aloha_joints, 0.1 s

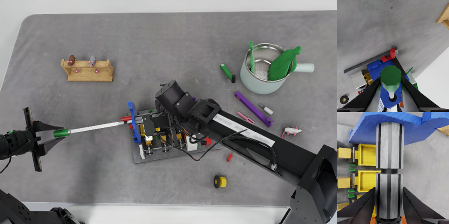R joints 48 103 82 -34 -2 -58, 316 51 138, 36 41 -84, 87 18 46, 30. L joints 40 82 55 -64 52 -49, 257 341 142, 45 -60 -66, 88 17 45, 20. Camera -1 2 866, 41 4 -91, 2 -100 -3
[0.702, 1.439, 0.968, -1.122, 0.899, -0.852, 0.23, 0.844, 1.789, 1.433, -0.591, -0.027, -1.012, 0.34]

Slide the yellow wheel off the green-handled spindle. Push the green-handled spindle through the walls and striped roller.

[0.674, 1.415, 0.945, -1.079, 0.905, -0.896, 0.00, 0.844, 1.789, 1.433, -0.591, -0.027, -1.012, 0.00]
